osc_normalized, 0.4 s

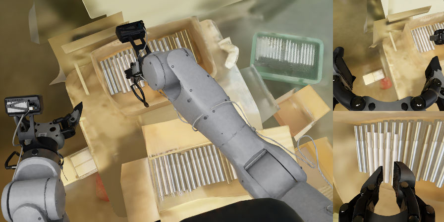R 538 31 74, 32 31 -89, 12 -95 -28, 17. L 457 233 245, 81 -15 -56, -16 -99 2, 121. Camera 227 28 1170, 16 -4 -99, -26 -97 0

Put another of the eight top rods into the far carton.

[-0.481, -0.073, 0.282, 0.055, 0.008, -0.062, 0.74, 0.000, 0.000, 0.000, 0.000, 0.000, 0.000, -1.00]
